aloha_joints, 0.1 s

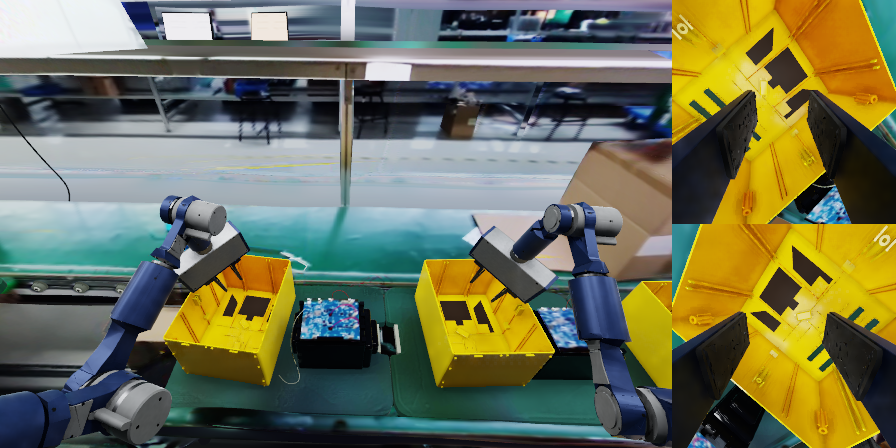R joints -61 79 95 -86 10 100 46, 613 -374 216, 28 0 -96, -76 -61 -22, 56. L joints -123 -106 103 -75 8 95 -60, 638 266 215, 27 -5 -96, 65 -73 22, 37. Torso joints 646. Base. Camera 115 0 854, 76 0 -65, 0 -100 0
[-2.147, -1.846, 1.802, -1.315, 0.143, 1.662, -1.042, 0.43, -1.064, 1.377, 1.662, -1.501, 0.170, 1.742, 0.806, 0.65, 0.646, 0.000, 0.000, 0.000]

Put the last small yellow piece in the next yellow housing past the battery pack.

done
